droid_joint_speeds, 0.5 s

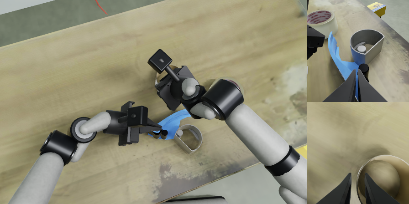R joints -18 0 -37 -89 9 60 -8, 525 104 51, 44 44 -78, 71 -71 0, 18. L joints -20 53 -41 -84 27 -26 -68, 403 123 64, -7 -91 -40, -99 10 -4, 3. Camera 252 166 726, 32 -5 -95, -7 -100 4

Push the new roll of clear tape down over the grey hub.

[-0.08, 0.06, 0.05, -0.26, 0.10, 0.27, -0.01, 0.69, 0.00, 0.00, 0.00, 0.00, 0.00, 0.00, 0.00, 0.97]
